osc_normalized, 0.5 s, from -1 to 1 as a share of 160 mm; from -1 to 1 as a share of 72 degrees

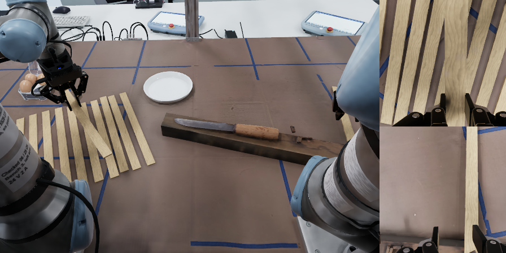R 354 -410 119, 30 -4 -95, -16 -99 -1, 45. L 435 359 103, 0 0 -100, -61 79 1, 24. Camera -149 -14 601, 70 3 -71, 2 -100 -3

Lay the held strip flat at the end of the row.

[0.019, -0.014, -0.082, -0.001, 0.002, 0.001, -0.04, -0.231, 0.754, -0.021, 0.000, 0.002, -0.092, 1.00]
